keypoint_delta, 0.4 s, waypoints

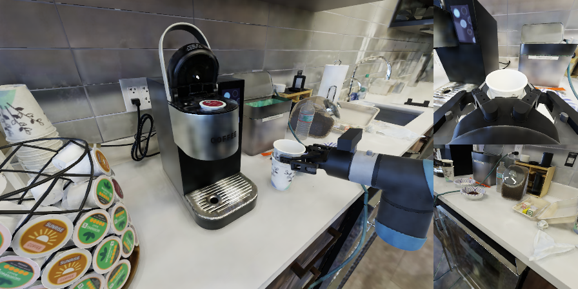R 220 268 445, -65 21 73, 75 0 66, 85. Camera 397, 0 47 88, 100 0 0

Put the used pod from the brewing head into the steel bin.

R526489471497499497504499503
